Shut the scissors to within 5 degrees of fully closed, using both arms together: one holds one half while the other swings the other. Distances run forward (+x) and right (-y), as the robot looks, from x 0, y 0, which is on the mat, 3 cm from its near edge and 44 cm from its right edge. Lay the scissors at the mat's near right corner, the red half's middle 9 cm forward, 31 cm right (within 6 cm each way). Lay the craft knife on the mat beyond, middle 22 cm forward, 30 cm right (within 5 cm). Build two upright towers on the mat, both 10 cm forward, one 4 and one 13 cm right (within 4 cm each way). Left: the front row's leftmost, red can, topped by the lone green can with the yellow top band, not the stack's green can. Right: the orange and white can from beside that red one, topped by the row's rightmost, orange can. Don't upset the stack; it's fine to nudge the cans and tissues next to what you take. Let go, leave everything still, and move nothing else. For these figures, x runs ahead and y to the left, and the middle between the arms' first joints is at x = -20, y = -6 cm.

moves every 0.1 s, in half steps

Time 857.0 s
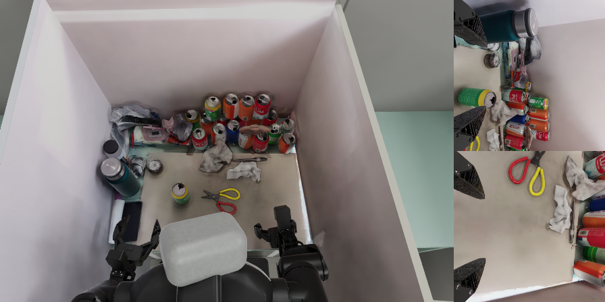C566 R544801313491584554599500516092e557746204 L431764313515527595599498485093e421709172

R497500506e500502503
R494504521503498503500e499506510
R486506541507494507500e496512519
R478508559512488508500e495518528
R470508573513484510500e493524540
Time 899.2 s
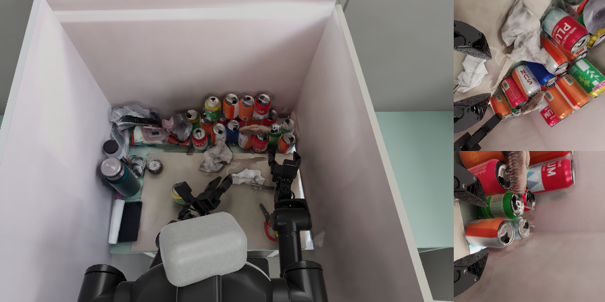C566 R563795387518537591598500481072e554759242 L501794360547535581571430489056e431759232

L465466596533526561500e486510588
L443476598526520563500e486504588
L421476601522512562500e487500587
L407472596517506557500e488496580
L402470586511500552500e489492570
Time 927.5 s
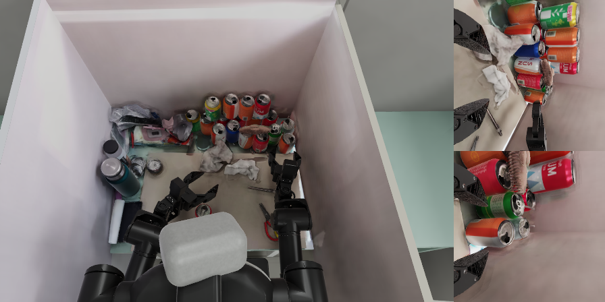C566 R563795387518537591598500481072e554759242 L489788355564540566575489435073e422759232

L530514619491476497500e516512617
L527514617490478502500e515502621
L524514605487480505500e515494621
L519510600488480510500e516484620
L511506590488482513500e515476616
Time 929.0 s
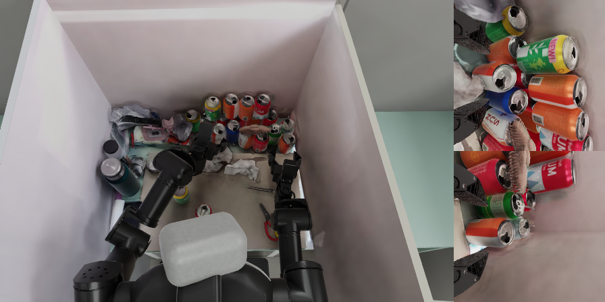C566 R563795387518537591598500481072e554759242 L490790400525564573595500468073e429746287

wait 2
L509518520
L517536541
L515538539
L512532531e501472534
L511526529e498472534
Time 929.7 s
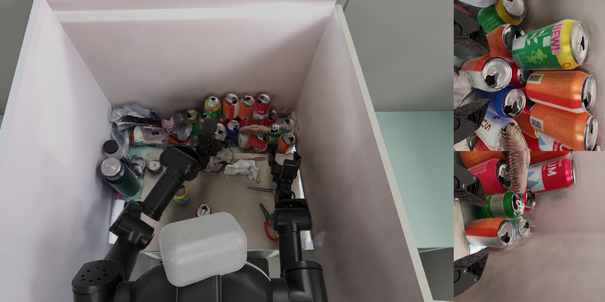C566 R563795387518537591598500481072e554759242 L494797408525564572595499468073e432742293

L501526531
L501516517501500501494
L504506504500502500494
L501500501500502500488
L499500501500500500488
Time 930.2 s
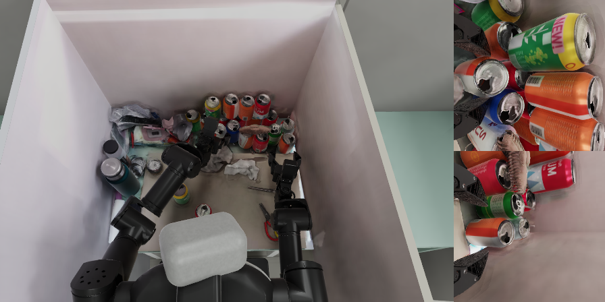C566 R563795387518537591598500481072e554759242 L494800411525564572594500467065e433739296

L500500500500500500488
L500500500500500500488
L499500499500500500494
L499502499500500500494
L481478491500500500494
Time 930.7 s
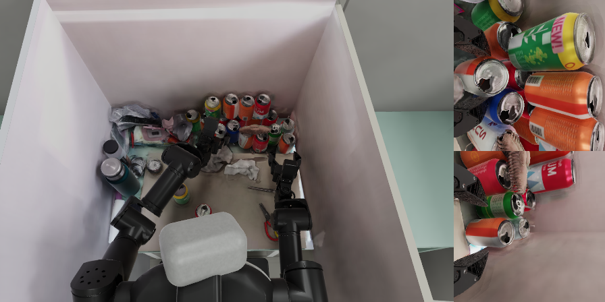C566 R563795387518537591598500481072e554759242 L494799410525565572594500467063e432739296

L463454484500500500504
L461428480503502500500e435500496
L475418474503504500500e436494500
L498406465503510503500
L514394461503512500500
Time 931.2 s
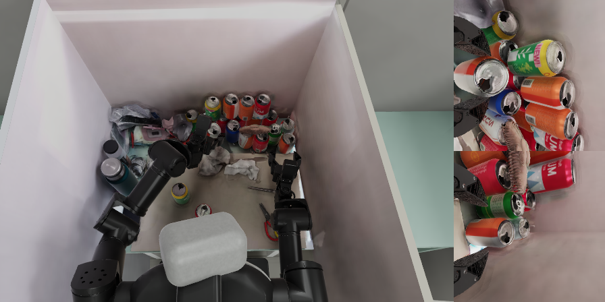C566 R563795387518537591598500481072e554759242 L489782402528565570593500463063e420739295

L520384461503514497500
L516386460503512497500
L507428481504506498500
L504470498e489490509
Le489492506
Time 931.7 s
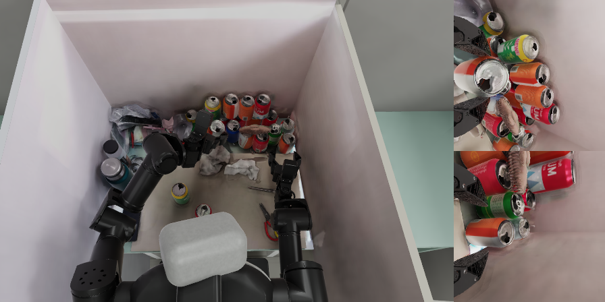C566 R563795387518537591598500481072e554759242 L492765395534564569590499457063e418737296

L496500502
hold
hold
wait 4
L501502501e500500500
L506506497500502500500e501504496
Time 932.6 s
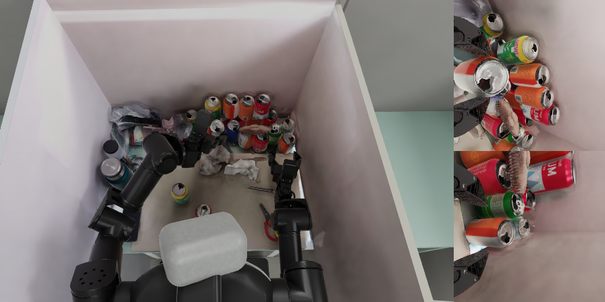C566 R563795387518537591598500481072e554759242 L492765396533564569590500457063e418738296

L513514493501504499500e502512489
L521522487501508496500e505520480
L526526481503510494500e505526474
L530528476504510493500e506530467
L535532472504512493500e507532463
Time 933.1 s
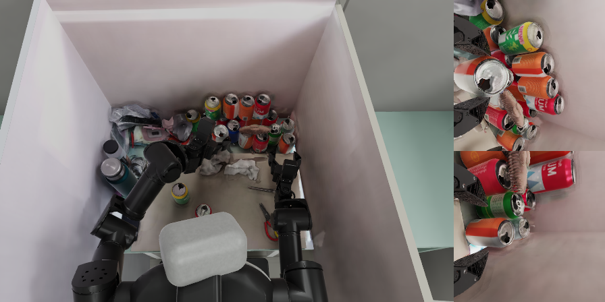C566 R563795387518537591598500481072e554759242 L497771392541560569587499450063e419743291

L537536464504516493500e510534457
L540534458504518493500e510536452
L538534451504518493500e513538446
L538532445504520493500e512536440
L536532438504522493500e512536437
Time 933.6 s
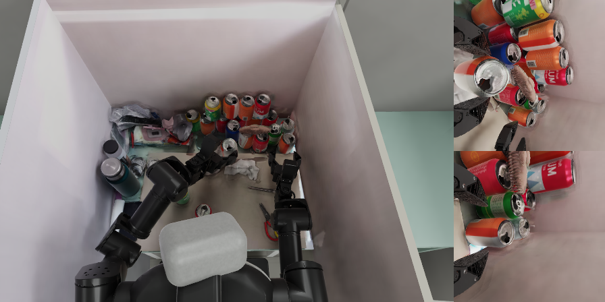C566 R563795387518537591598500481072e554759242 L506779381555555563577497436063e421751278

L533530433504522496500e512532435
L532528425504522498500e512530432
L529526420504524498500e512528429
L523526414501524499500e512524426
L516528410499524501500e512520426
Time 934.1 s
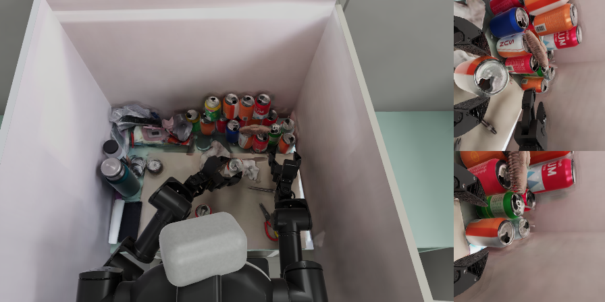C566 R563795387518537591598500481072e554759242 L512786362567552552561500421063e424758261

L512524412499522504500e513516427
L506524412499522504500e512512429
L502524411497522506500e511508430
L495524415496518507500e509504435
L493520420495516506500e510502440
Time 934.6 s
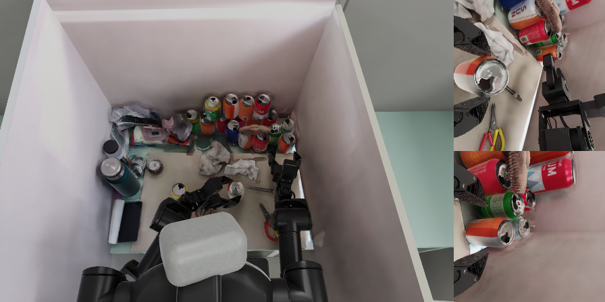C566 R563795387518537591598500481072e554759242 L513792341573558538545502411063e426760245

L491518425493516507500e508500447
L488516434493514507500e510498454
L490512444495510506500e507498460
L490510455495508506500e506498467
L493506466496506504500e505498477
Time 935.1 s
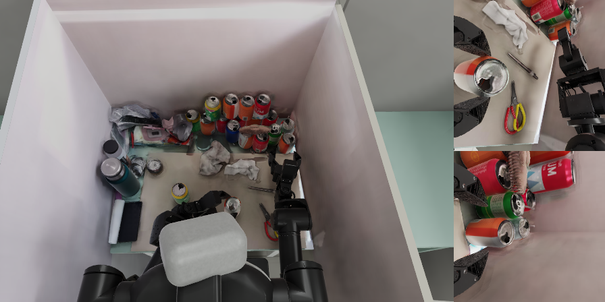C566 R563795387518537591598500481072e554759242 L510795326572564527535501406063e428760235

L497502480e502498486
L500502492e501500493
hold
hold
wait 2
L500508500e500500500
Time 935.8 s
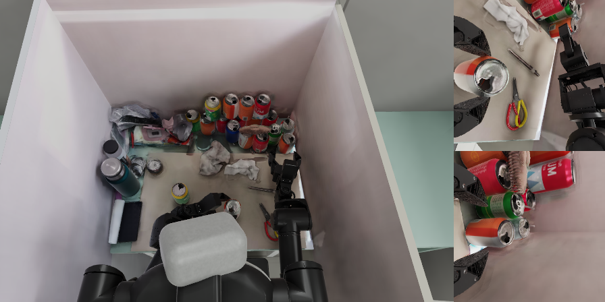C566 R563795387518537591598500481072e554759242 L510795325572564527534500406063e428760233

L500522500e500500494
L499528499e500500494
L497520497e501500496
L497506500
hold
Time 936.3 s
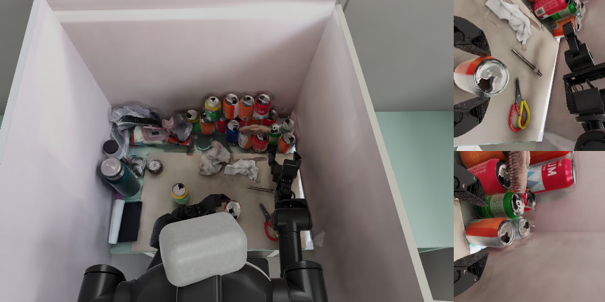C566 R563795387518537591598500481072e554759242 L510799325572564527534500406063e428760232

hold
hold
L499502499500500500517
L500502500500500500517
L500502500500500500513
L500502500500500500505
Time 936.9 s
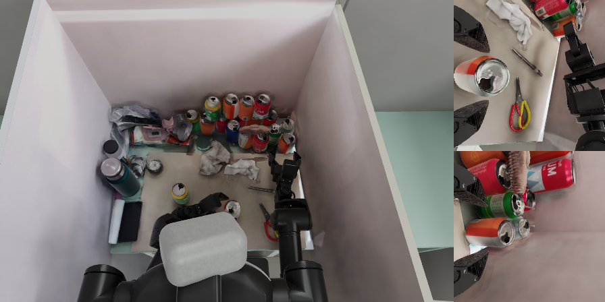C566 R563795387518537591598500481072e554759242 L509799325572564526534500406078e428760232

hold
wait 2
L492456500
L482410499
L461388504e450502547
L438398502e428498550
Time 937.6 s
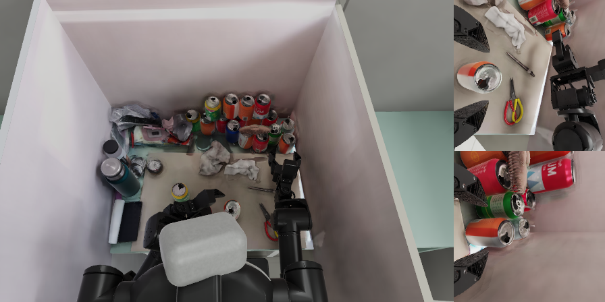C566 R563795387518537591598500481072e554759242 L503784324572564526534499406078e424760237

L452444504
L485478505
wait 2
L500500500e499500499
L497504503501496496500e501500484
L493510510504488493500e505498463
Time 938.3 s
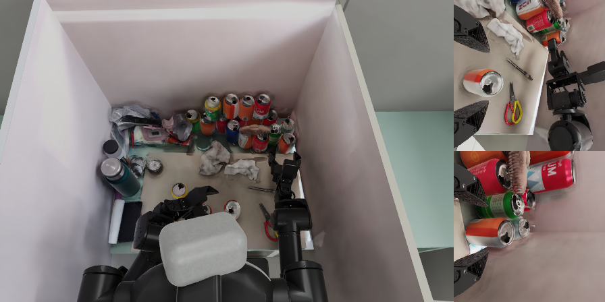C566 R563795387518537591598500481072e554759242 L499780326573562529536501407078e419759237

L485516516505480491500e508494442
L478516520508476488500e511490428
L464518524509468484500e512484415
L444522524509460484500e511476406
L421524522507454487500e511468403
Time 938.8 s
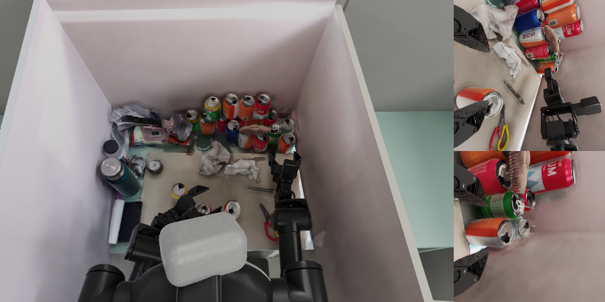C566 R563795387518537591598500481072e554759242 L491783332568549554561503421078e421755218

L403522518507450487500e513462408
L387520512505446489500e511456409
L374524502503446491500e512454418
L374522494501450496500e509454429
L382518488501456499500e508458442
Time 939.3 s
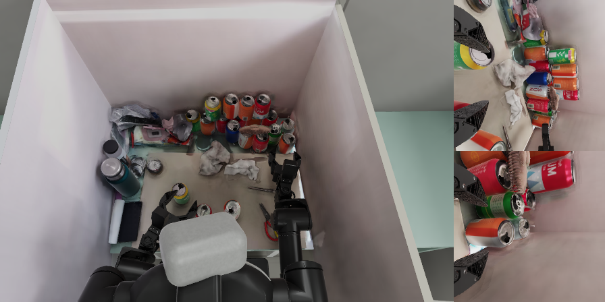C566 R563795387518537591598500481072e554759242 L462786335540541582590501456078e423746199

L408514484501466499500e506466456
L443510488499480499500e505478474
L477508492497492500500e502492489
L493500499
hold
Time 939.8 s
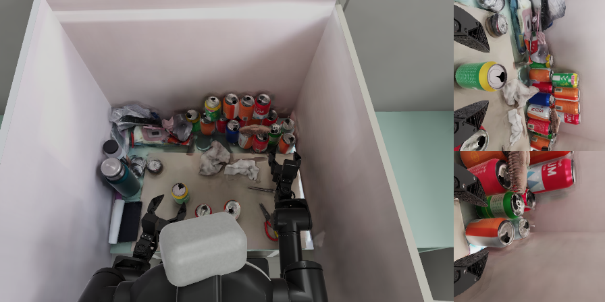C566 R563795387518537591598500481072e554759242 L452787333530541586594500467078e424742195

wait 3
L505518515e502514516
L517558549e503542552
L531584578e504562586
L530570573e502552579
L518530539e501524542
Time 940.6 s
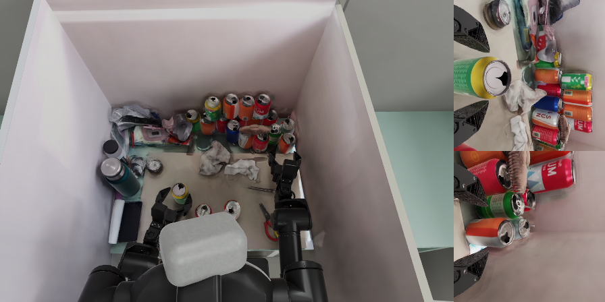C566 R563795387518537591598500481072e554759242 L456801345529541586595500468078e425750206

L507506513
hold
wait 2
L503498500501500499494
L501498499503500500494
L500500500500500500488
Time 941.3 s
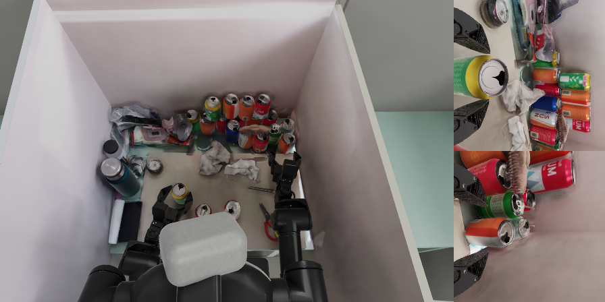C566 R563795387518537591598500481072e554759242 L457801346530540587595500468073e425751208

L501504499499500501488
L501502499500500500488
L500498500500500500488
L500500500500500500488
L500500500500500500488
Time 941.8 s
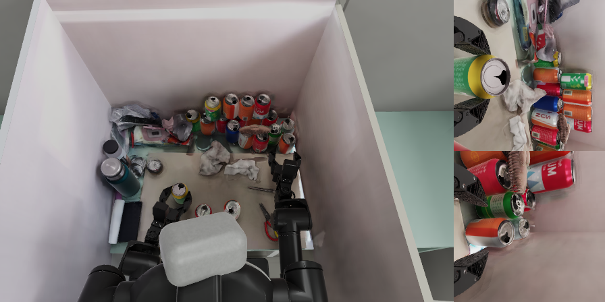C566 R563795387518537591598500481072e554759242 L457801346530541586595500468062e425751207

L500500500500500500494
L500500500500500500494
L500460500500500500494
L500420500500500500504
L500392503e459494500
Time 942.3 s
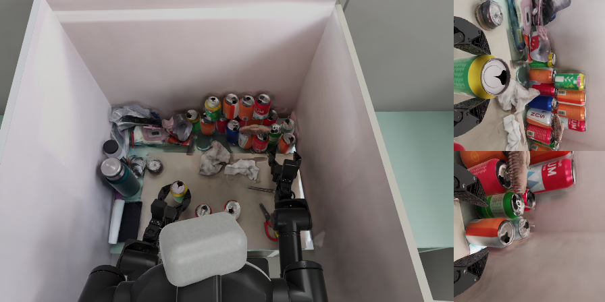C566 R563795387518537591598500481072e554759242 L457792346529541586595499468062e424751207

L501392501e448498509
L503394500
L506390503
L502430504e482506519
L500468506e481502512
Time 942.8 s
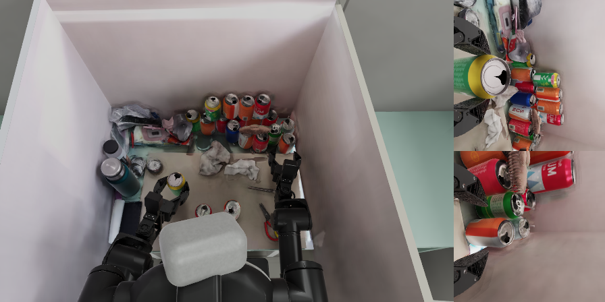C566 R563795387518537591598500481072e554759242 L457771346530540587595500468062e417751210

hold
hold
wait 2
L501500499500502500500e499500499
L511496497501508499500e501500499
L525492494503514497500e506500497
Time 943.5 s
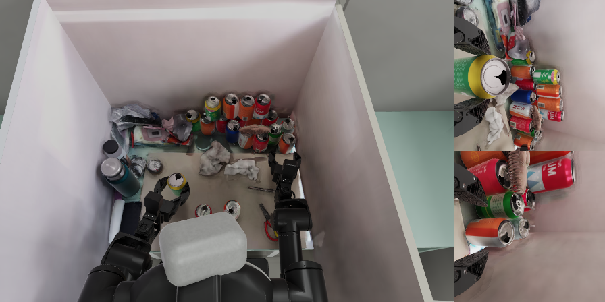C566 R563795387518537591598500481072e554759242 L459770346533540585593500464062e416751210

L535488489504520498500e510500495
L545488482504526498500e514500494
L552488474503530497500e515498492
L553490467503532497500e517498491
L551492460503534500500e518498490
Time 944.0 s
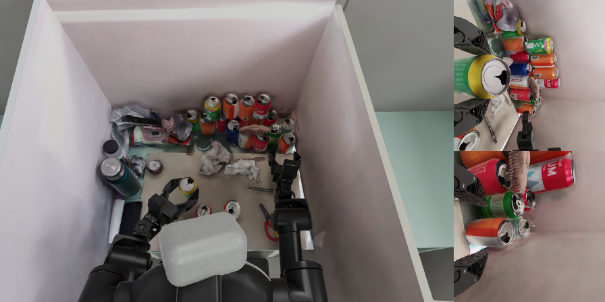C566 R563795387518537591598500481072e554759242 L471767339555537575580500440062e419751209

L550498453501534501500e518498490
L545500449499534501500e518498492
L541504448496532502500e517498494
L533506451497528503500e514498494
L526506455497524503500e511498494
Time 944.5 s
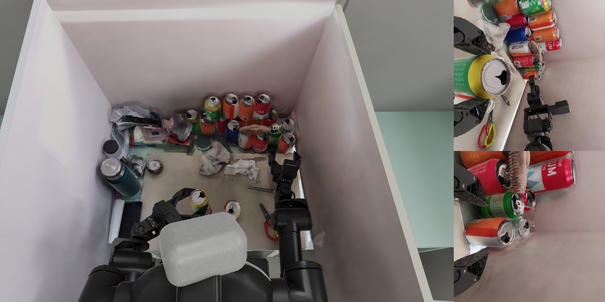C566 R563795387518537591598500481072e554759242 L482768326574539555560501420062e423751207

L517506464497518503500e510498495
L509504479499510501500e507500498
L504502490e504500498
hold
hold
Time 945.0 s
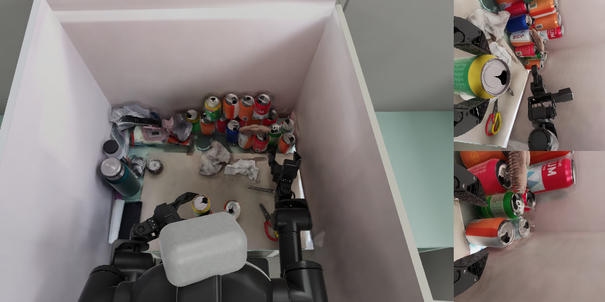C566 R563795387518537591598500481072e554759242 L483768323577540550555500416062e424750206

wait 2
L500508500e500500503
L500522500e501500499
L499528501e500498497
L499518501e500500500
L500504500
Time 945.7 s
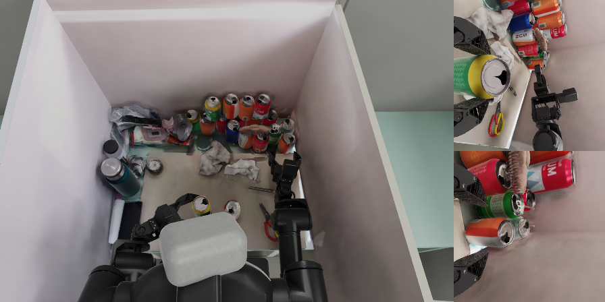C566 R563795387518537591598500481072e554759242 L483772323577541550555500416062e424750206

hold
hold
hold
L500498500500500500523
L500500500500500500523
L500500500500500500519
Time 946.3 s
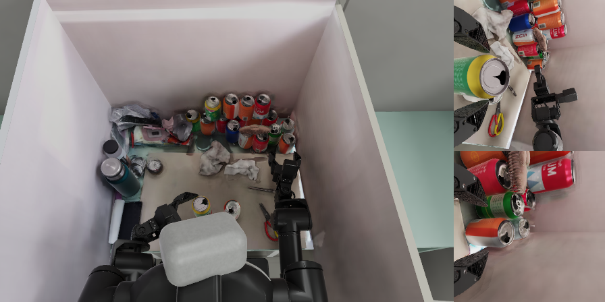C566 R563795387518537591598500481072e554759242 L483772323577541550555500416080e424750205

L500500500500500500508
hold
hold
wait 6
L491496495500498497500e498494490
L468484481501492496500e496474461
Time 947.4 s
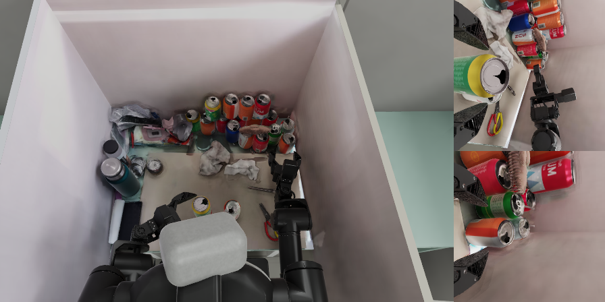C566 R563795387518537591598500481072e554759242 L482771322577539551556499417085e424748203

L442468468503484494500e492450429
L429456458505482494500e490430414
L432458458506482497500e491428420
L451472470503488500500e494446445
L478490485e499476477
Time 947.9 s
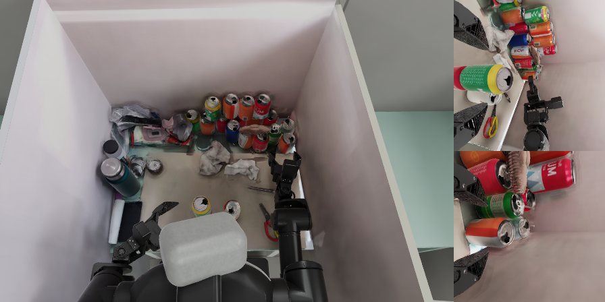C566 R563795387518537591598500481072e554759242 L469762314571534561565500424085e422735188

L493498499
L500498500
L500500500
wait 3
R499502501503502500500e499500501
R499508507508506497500e497500503
R499522507513510495500e495500509
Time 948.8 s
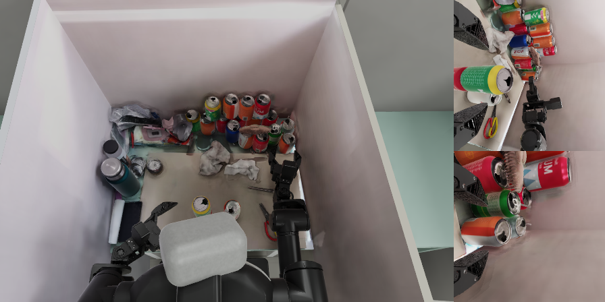C566 R564795388521532592597500478072e554759243 L469762314571534562565500424085e422735187

R497530503515514495500e495502511
R496532496515514495500e495502511
R493528490513512495500e493500510
R495520490508508497500e496500507
R494512495e499500501
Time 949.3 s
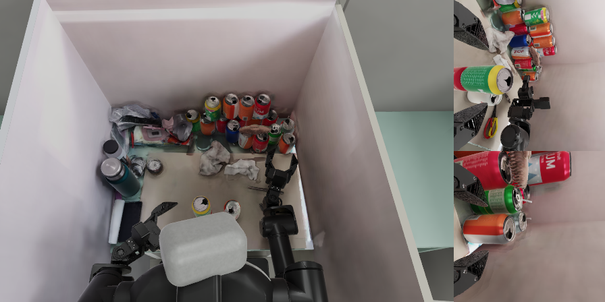C566 R564800387532520593595500468072e552759245 L469762314571534562565500424085e422735187

R499506499
hold
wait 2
R506506517e501500517
R520516552e500498558
R531518581e500492588
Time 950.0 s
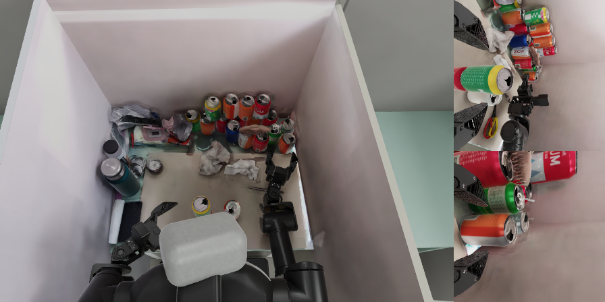C566 R566802394532520593595500468072e552759250 L469762314571534562565500424085e422735187

R530510573e501490578
R517500538e501494540
R505500510
hold
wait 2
R501502499497500500494
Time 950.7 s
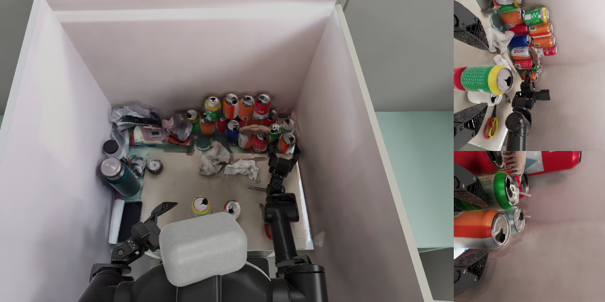C566 R568803400532520593595500468072e552758260 L469762314571534562565500424085e422735187

R501502499497500500494
R500496500500500500488
R501498501503500500488
R500498500503500500488
R500502500500500500488
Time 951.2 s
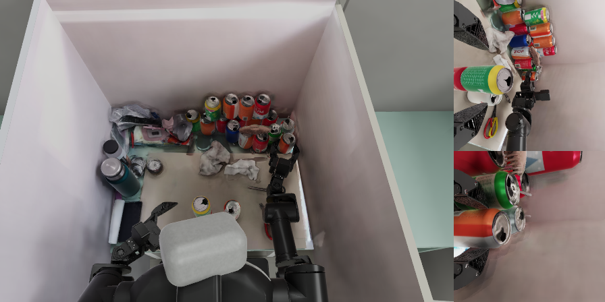C566 R569803400532520593595500467062e553758259 L469762314571534562565500424085e422735187

R499500501500500500494
R499500501500500500494
R494470483500500500494
R488440466500500500504
R487420458e548500438
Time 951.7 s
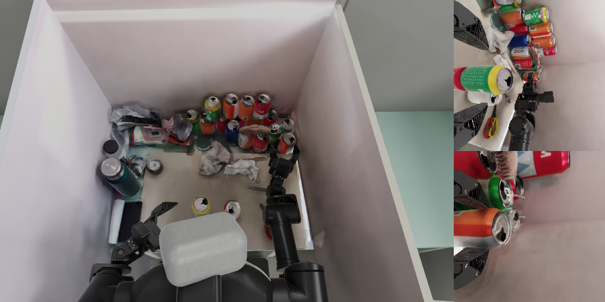C566 R568796396532521592594500467062e554759253 L469762314571534562565500424085e422735187

R486420457e559494446
R480420460
R476422458
R488452475
R497482492e520494494
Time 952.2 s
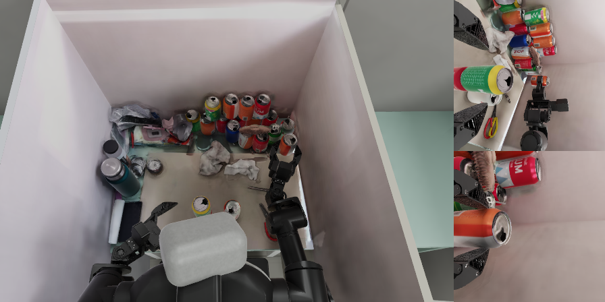C566 R565781388532520593595500467062e563757243 L469762314571534562565500424085e422735187

Re517496502
hold
hold
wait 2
R494500497500498500500e501500496
R480500489500492500500e498500484
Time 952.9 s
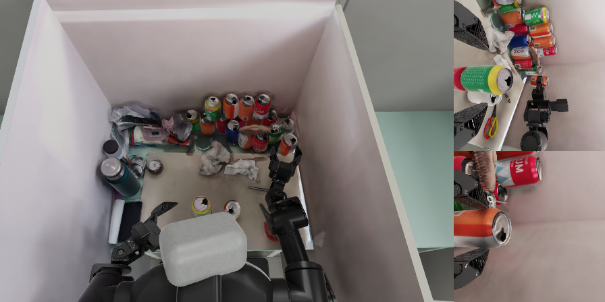C566 R564781388531520593595500469062e565757242 L469762314571534562565500424085e422735187

R457500476501484501500e495500465
R439500462502476504500e490498447
R423498447502470504500e487494432
R416494435503466503500e485490423
R409490422503464503500e483484413
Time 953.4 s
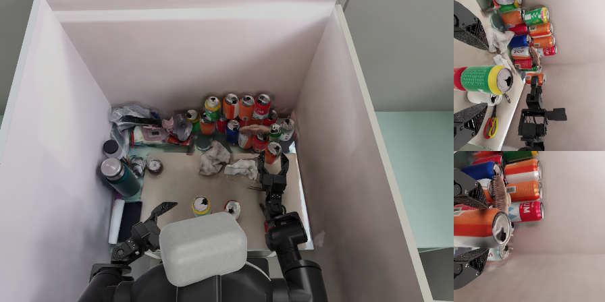C566 R545779376505518598600502494062e562755228 L469762314571534562565500424085e422735187

R407484409503462503500e480476407
R405478400503460503500e480468404
R410476391500460500500e480462404
R416472388499460499500e480456407
R423468389499462499500e480450413
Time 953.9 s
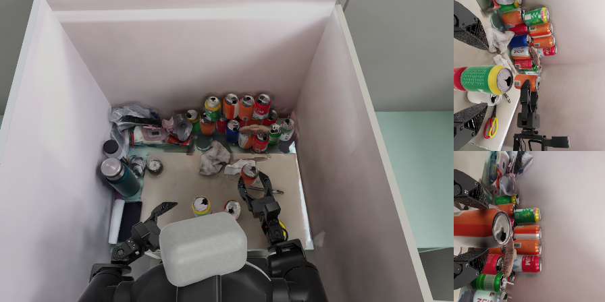C566 R520773351468517593595502532062e558747206 L469762314571534562565500424085e422735187

R433470393500464497500e482448423
R443474400498468496500e484448430
R455478411496474496500e484452441
R465478426496478496500e487458452
R476484444498484496500e491468466
